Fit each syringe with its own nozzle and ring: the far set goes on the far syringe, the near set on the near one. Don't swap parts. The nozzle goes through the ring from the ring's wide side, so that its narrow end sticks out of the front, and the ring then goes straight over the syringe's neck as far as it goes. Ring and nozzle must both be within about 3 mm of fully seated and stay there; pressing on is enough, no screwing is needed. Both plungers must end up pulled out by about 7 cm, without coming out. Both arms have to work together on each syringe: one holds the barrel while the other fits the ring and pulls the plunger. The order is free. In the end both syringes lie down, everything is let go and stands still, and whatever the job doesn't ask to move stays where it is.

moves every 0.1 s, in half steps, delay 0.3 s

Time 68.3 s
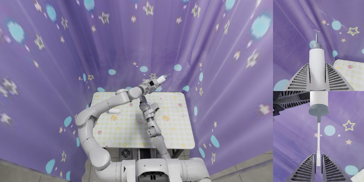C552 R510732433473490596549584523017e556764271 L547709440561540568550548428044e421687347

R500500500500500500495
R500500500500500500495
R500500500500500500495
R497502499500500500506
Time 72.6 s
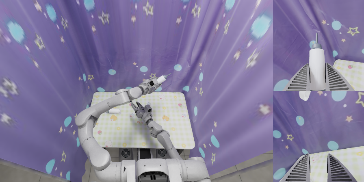C552 R496773431451524584583543536050e573767282 L547709440561540568550548428044e421687347

R632568552489504455500e536484565
R614542542491506468500e526484550
R574522527494504480500e516490530
R535506514497502492500e507494515
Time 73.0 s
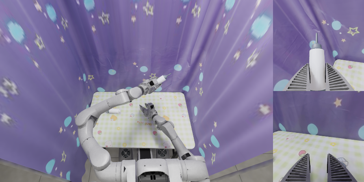C552 R518796441464550579593510536050e581765297 L547709440561540568550548428044e421687347

R514498508
R509498504
R509498504
R508498505
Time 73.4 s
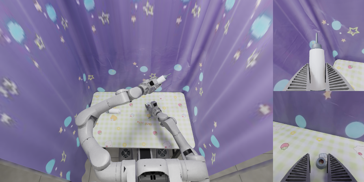C552 R529801445472556578594500534050e584763303 L547709440561540568550548428044e421687347

R504500502
hold
hold
hold
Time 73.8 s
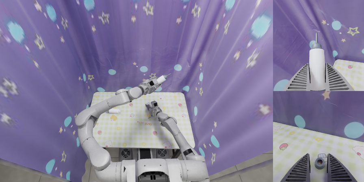C552 R530800445472556578594500533050e584763303 L547709440561540568550548428044e421687347

hold
L487520499497500502490
L476542499492500505490
L464560499490500506490
L456564502491500508490
L456558502493500507490
L460556499493500507490
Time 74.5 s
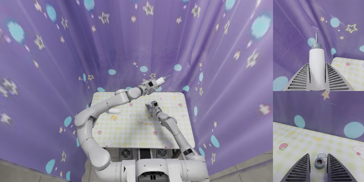C552 R530801445472556578594500533050e584763303 L544715439561543566548546426044e420687346

L458560500491500508490
L460556499493500507490
L456554502492498505490
L456560497490496506490
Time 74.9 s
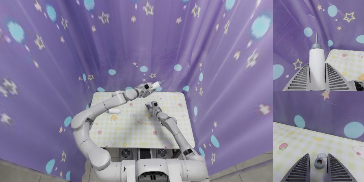C552 R530801445472556578594500533050e584763303 L536727438559551563545543422044e416688343

L457558499491496508490
L456560497491496508490
L451562498491496508490
L453560496491496508490
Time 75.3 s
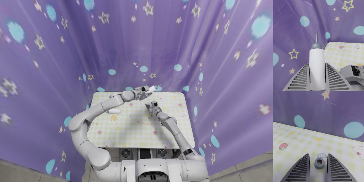C552 R530801445472556578594500533050e584763303 L529738437556557560544540420044e413688340

L453558496491496508490
L452560495490496506490
L454558494490496506490
L455558493491496508490
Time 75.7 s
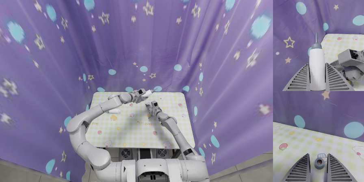C552 R530801445472556578594500533050e584763303 L521750436552564557543537418044e411689338

L455560493491496508490e492520491
L454558491492496505490e494520490
L455566485490494506490
L455564485490494506490
